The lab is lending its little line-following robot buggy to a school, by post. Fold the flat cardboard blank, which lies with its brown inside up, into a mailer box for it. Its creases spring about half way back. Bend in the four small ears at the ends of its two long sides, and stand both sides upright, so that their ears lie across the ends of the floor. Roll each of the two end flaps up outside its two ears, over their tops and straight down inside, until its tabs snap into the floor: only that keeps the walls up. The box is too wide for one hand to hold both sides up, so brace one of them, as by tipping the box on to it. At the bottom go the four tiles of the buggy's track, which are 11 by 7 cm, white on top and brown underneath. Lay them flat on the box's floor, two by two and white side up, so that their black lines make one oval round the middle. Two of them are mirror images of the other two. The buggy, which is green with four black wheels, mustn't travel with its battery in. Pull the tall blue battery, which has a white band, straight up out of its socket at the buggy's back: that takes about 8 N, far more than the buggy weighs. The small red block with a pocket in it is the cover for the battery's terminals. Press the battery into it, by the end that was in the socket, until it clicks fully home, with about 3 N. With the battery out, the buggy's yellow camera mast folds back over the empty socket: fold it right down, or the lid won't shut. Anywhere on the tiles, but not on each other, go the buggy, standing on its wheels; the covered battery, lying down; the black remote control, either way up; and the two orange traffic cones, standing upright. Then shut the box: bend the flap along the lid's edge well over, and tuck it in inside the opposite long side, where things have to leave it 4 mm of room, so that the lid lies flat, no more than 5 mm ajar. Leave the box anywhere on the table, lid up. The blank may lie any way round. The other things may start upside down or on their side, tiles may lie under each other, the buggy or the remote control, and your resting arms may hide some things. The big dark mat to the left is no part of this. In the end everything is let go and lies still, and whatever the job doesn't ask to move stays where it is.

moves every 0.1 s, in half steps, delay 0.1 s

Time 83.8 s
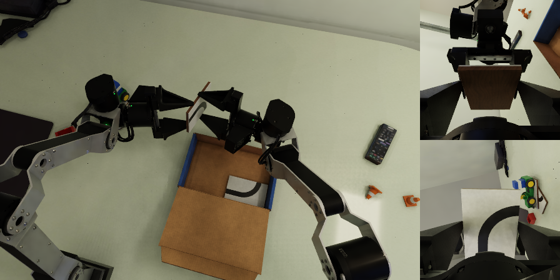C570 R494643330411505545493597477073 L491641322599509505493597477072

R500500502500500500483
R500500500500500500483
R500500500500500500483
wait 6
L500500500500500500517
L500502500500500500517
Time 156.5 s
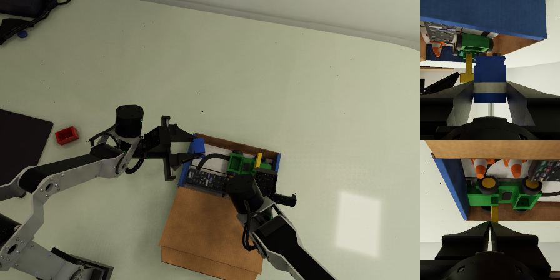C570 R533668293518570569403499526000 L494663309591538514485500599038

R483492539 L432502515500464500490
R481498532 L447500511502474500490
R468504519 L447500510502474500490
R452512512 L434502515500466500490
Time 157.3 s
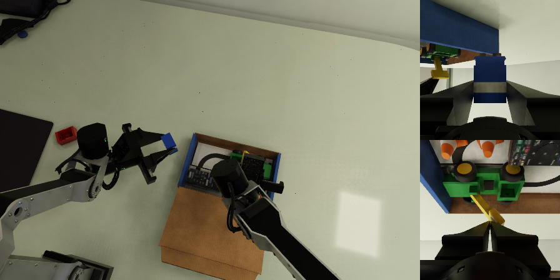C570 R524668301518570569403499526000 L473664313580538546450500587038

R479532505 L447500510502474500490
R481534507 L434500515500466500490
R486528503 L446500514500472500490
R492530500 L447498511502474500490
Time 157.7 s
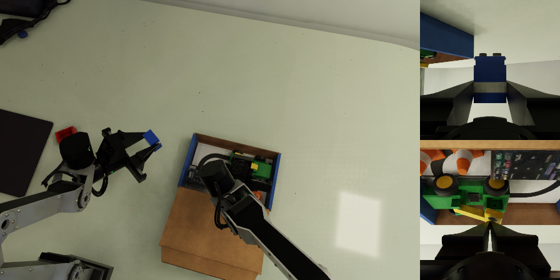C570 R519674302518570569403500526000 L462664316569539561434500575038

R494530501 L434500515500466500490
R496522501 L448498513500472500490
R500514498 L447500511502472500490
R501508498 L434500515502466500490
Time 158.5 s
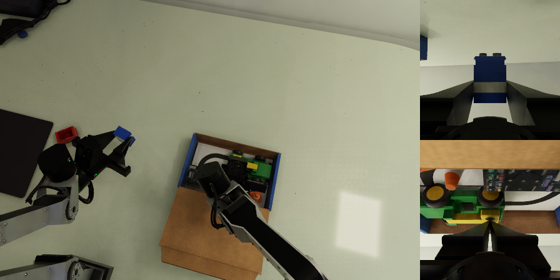C570 R518678303518570570403499526000 L442665320543539582412500547038

R501480487 L447498510502472500490
R500454477 L433500513500466500490
R499456482 L447498511500474500490
R512458474504490501500 L455498509502478500490
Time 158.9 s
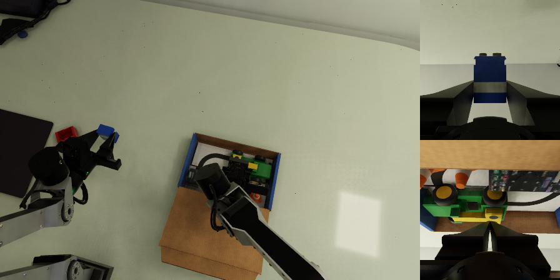C570 R518675300518571568403500526000 L431665322526539588404500529038

R530470455502480500500 L447498511502472500490
R537472445500478500500 L443502511500470500490
R545476443502478501500 L445504510500472498490
R546484439502476501500 L441504511500470498490
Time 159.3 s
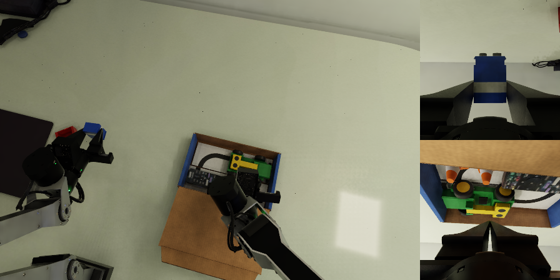C570 R522669292509571570401500512000 L422664324511538592401499512038

R547488441502478501500 L441508511498472499490
R547490441502478500500 L443508512498472500490
R549488440502476500500 L439508513500470500490
R545488443502478501500 L443508512500472498490
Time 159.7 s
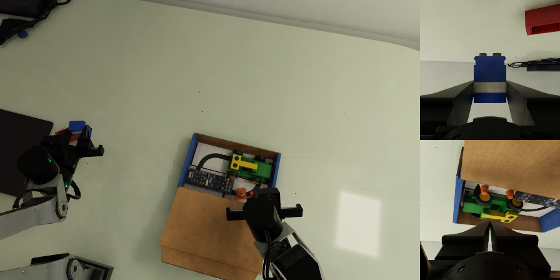C570 R530668281496571570400500495000 L411664326494538592400499494038

R547488442502480501500 L443510511498470499490
R546488439502478501500 L441510511498468499490
R545488443502480501500 L445510510498472499490
R545488443502478500500 L449524509498474499490
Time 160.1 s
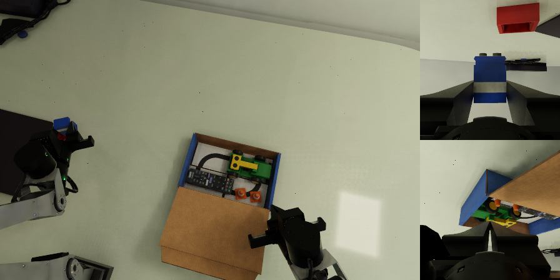C570 R538666270484571568403499478000 L401664328477537590403500475038

R545488443502478500500 L451534509498476499490
R542488448502482501500 L456540507498478499490
R529492468504490501500 L470532504498484499490
R525492475504492499500 L486520502498492499490
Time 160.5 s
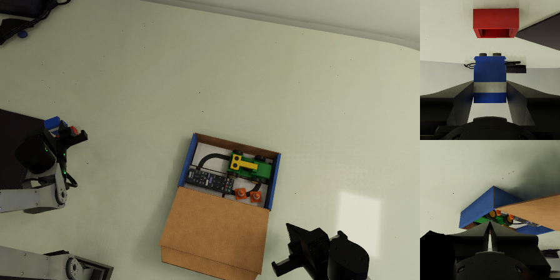C570 R546665259473571565407499463000 L393668330464537586408500462038

R520494474502490500500 L492510500
R523494476502492500500 L494506500
R520494480502494500500 L494506500
R517494485502496500500 L496506499
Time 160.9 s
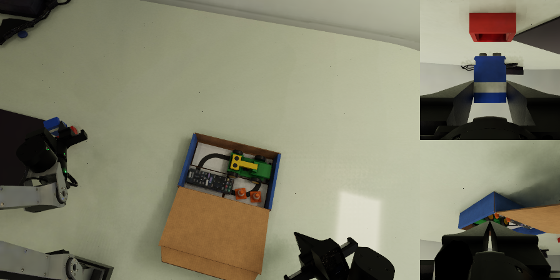C570 R550664254469571563410499456000 L392669330463538585408500460038

R514494488502496500500 L496506499
R512494489502496500500 L496506501
R512494489502496500500 L498504500
R512492491504496499500
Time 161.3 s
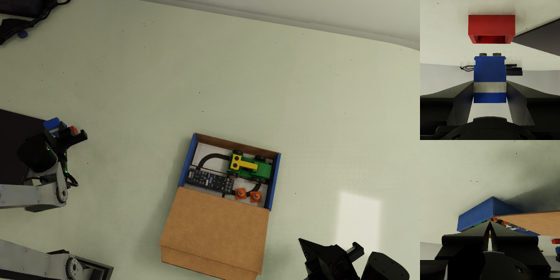C570 R552664251466571561412498453000 L392670330463538585409500460038

R511494493
R505494497
R502496500
R502496501
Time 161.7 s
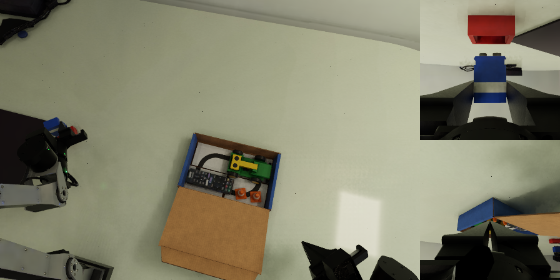C570 R553664250465571561412498452000 L391670330462538584409500459038

R502496501
R502496501
R500496502
hold
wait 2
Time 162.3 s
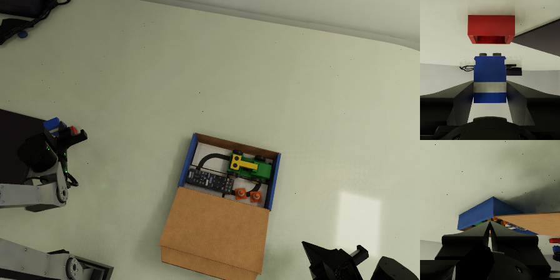C570 R553664250465571562412499452000 L391670330462538584409500459038

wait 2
L498512500
L498526500
L500534498
L501532498
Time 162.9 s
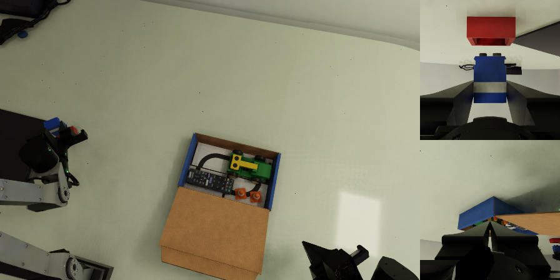C570 R553663250465571562412499452000 L391672330462537585409500459038

L501530498
L502530500
L503532497
L503532495494502500490
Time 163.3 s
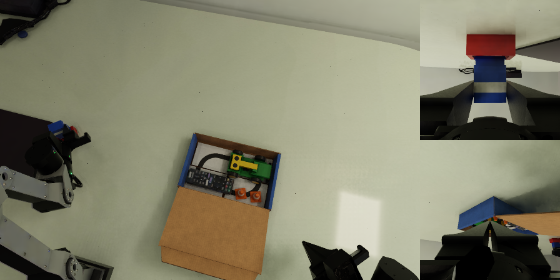C570 R553663250465571562412499452000 L391676330462537585409500459038

L504530491491502498490
L505528488489500499490
L504532484487500499490
L505530486489502499490
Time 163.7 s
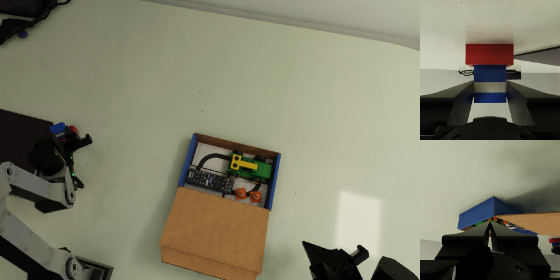C570 R553663250465571562412499452000 L391679330462538584409500459038

L505526486489502499490
L506530484487502497490
L508536482484502496490
L507538480483502496490
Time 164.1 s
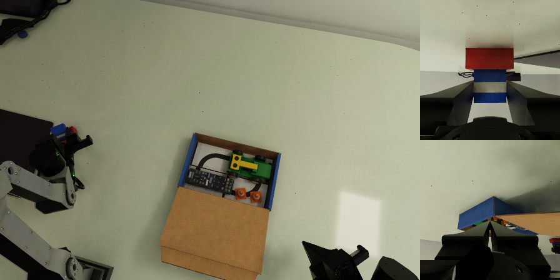C570 R553663250465571562412499452000 L391680329462538584409500458038

L507538480483502496490
L507538480483502496490
L508538482483502496490
L508538482483502496490
L507538480483502496490
L507538480483502496490
L507538480483502496490
L507538480483502496490
L509504479483502496490
L511472479483502496490
L538446478479496489490
L562424486479492481490
L582418499484494479490
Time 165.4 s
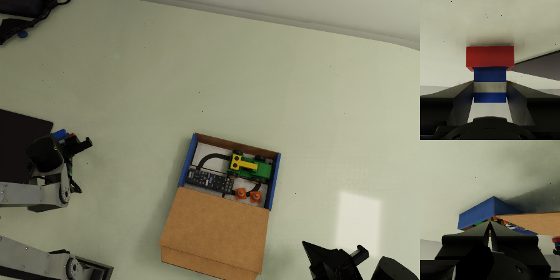C570 R553663250465571562412499452000 L394679324462555574411499455038

L584418507489492482490
L574436508492496485490
L573458504490498486490
L576472499485494483490
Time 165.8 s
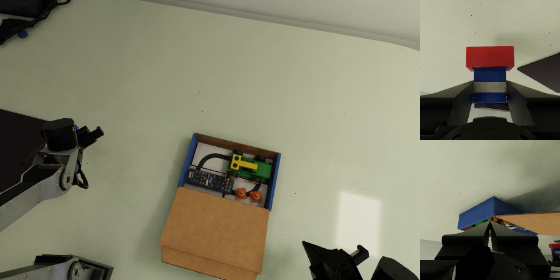C570 R553663250465571562412499452000 L408670322465568564415504448038

L574476500486496485490
L574480500486496485490
L578488497483494484490
L573496494481496484490
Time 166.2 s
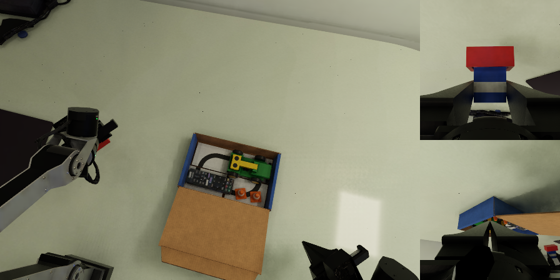C570 R553663250465571562412499452000 L421667321469578554419509442038

L575498495481496484490
L579498492479494483490
L572498492480498485490
L573498494481496484490
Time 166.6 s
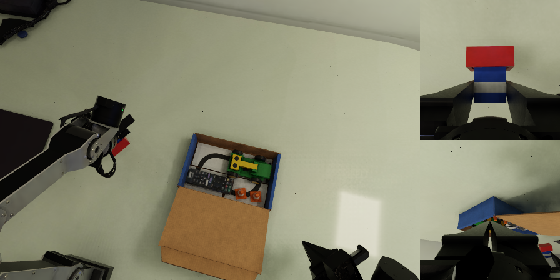C570 R553663250465571562412499452000 L434667319476588542424510436038

L578498490481494482490
L574498491481496484490
L574498491480496485490
L576500491479494483490
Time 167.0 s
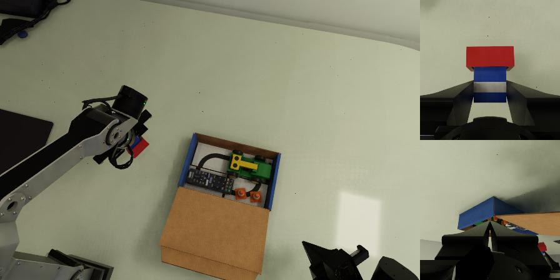C570 R553663250465571562412499452000 L447667317485594529429510430038

L572500490481494484490
L572498490481494484490
L577498486479494481490
L572498490481494482490
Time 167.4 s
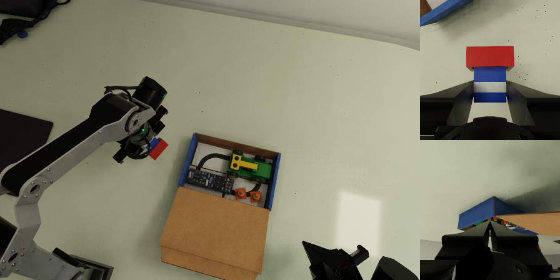C570 R553663250465571562412499452000 L461667315495599516435509424038

L572500490481494484490
L577500486479494483490
L571500486480496485490
L571498488480494485490
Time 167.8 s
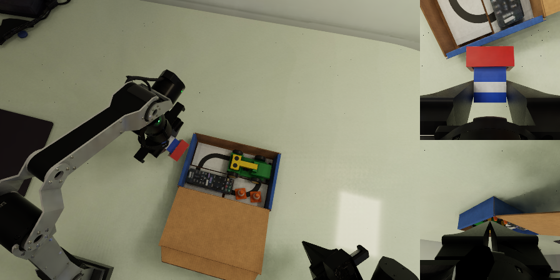C570 R553663250465571562412499452000 L475667313507600503441507420038

L569498488481492484490
L567498489483494484490
L543500489487498491490
L533504492490498492490
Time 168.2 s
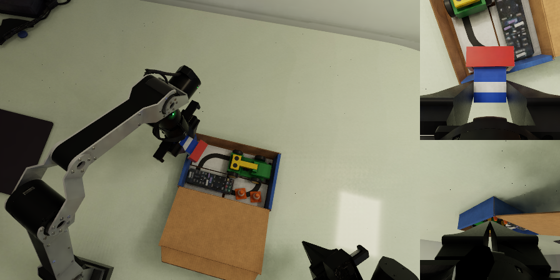C570 R553663250465571562412499452000 L486667312517598493446503416038

L530508490490498492490
L530510490492498492490
L527508491492498494490
L523506494495500495490
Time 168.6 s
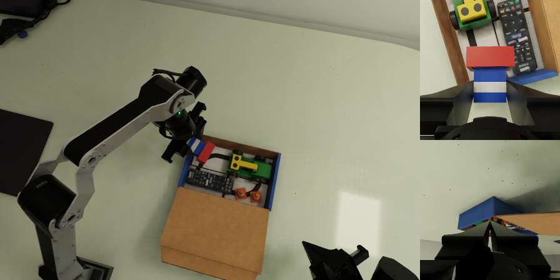C570 R553663250465571562412499452000 L491669311522597488449501414038

L521504495495500495490
L521502493495500495490
L521502493495500495490
L521502493497500495490
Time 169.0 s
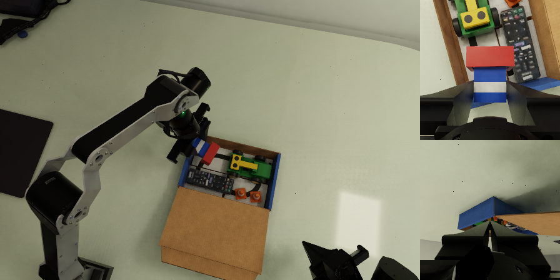C570 R553663250465571562412499452000 L494670310524596485450499414038

L515502494
L509500494
L505498495
L505496495
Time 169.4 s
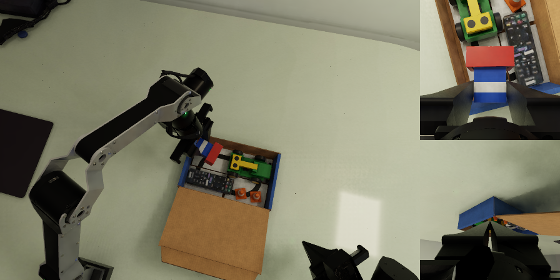C570 R553663250465571562412499452000 L496671310526596485450500413038

L504498493
L504498493
L503498495
hold
hold
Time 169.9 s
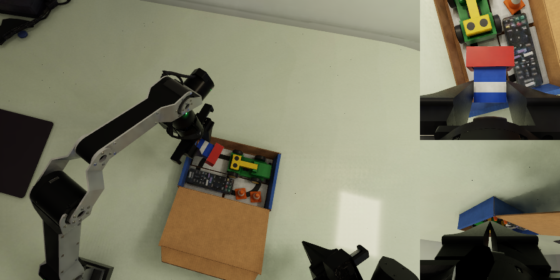C570 R553663250465571562412499452000 L497671310526595485450500414038

hold
L501518498494500493490
L501538498490500486490
L496562501493500489490
L488576503
L492560500
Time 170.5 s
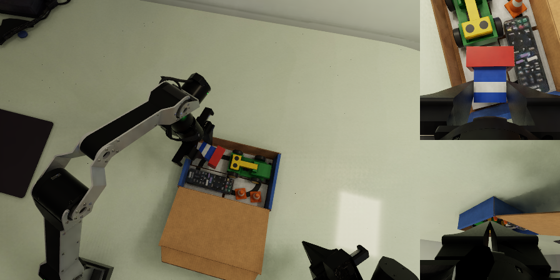C570 R553663250465571562412499452000 L498677309533593481449500414038

L496540499
L497518503
L499506504
L499502504500500500514
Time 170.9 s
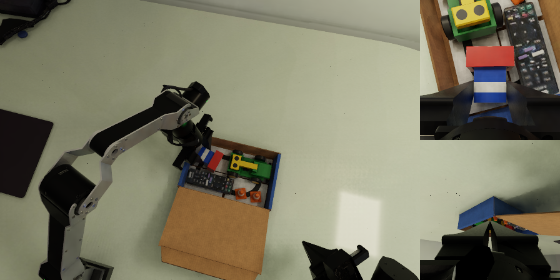C570 R553663250465571562412499452000 L497684309532593480450499414038

L499502504500500500512
L497502505500500500510
L496504501
L496504501
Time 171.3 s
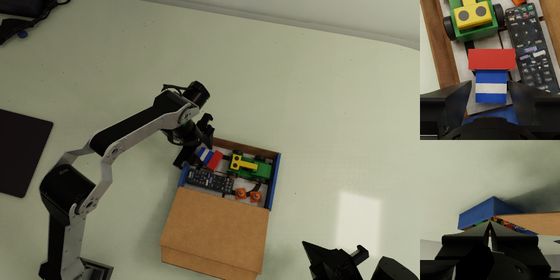C570 R553663250465571562412499452000 L498684309533592480449499414049

L498504500
hold
hold
L489472505
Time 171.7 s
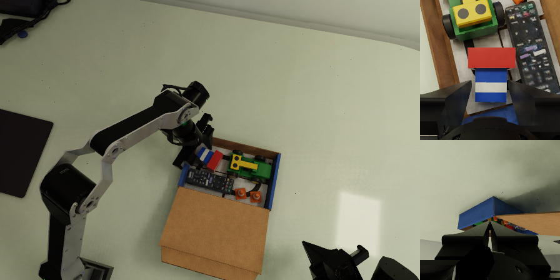C570 R553663250465571562412499452000 L497684309532592480449499414049

L478442510
L480434509509514496500
L487434507519528487500
L491444496519532487506
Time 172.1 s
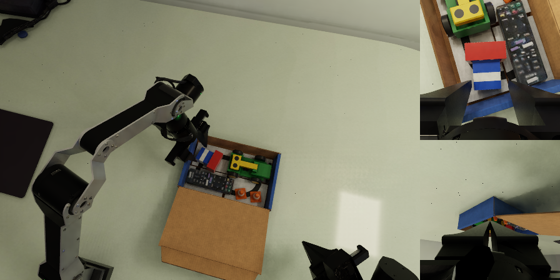C570 R553663250465571562412499452000 L494678310532593479443501418049

L489448488518532489506
L488450485518534489506
L490452484517534487500
L489452482517532487505
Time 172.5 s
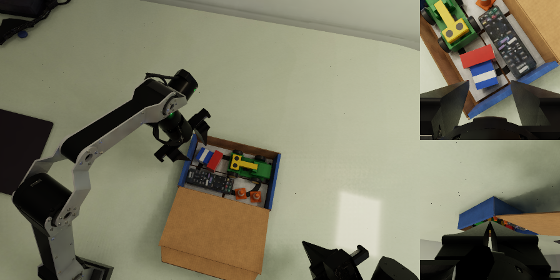C570 R553663250465571562412499452000 L492670308534592481425514436055

L487454481518532489500
L486456477518532489505
L484460477518532489500
L483464473518532489505
